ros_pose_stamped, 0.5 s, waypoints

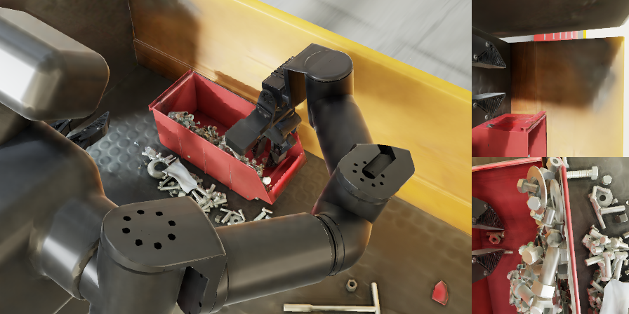R 468 -64 27, 1 14 -99, 9 99 14, 25. L 300 236 101, 99 3 -14, 3 -100 0, 34. Camera -128 -453 1012, 46 36 -81, 62 -79 0
right_pose: {position: {x: 0.4684, y: -0.0641, z: 0.0274}, orientation: {x: 0.044, y: 0.997, z: 0.068, w: 0.002}}
right_gripper: {position: 0.0251}
left_pose: {position: {x: 0.2995, y: 0.2358, z: 0.1014}, orientation: {x: -0.754, y: -0.010, z: -0.656, w: 0.011}}
left_gripper: {position: 0.0335}

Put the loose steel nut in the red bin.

right_pose: {position: {x: 0.4672, y: -0.0874, z: 0.1055}, orientation: {x: 0.038, y: 0.998, z: 0.057, w: -0.001}}
right_gripper: {position: 0.0255}
left_pose: {position: {x: 0.2995, y: 0.2357, z: 0.1015}, orientation: {x: -0.754, y: -0.009, z: -0.656, w: 0.011}}
left_gripper: {position: 0.0336}
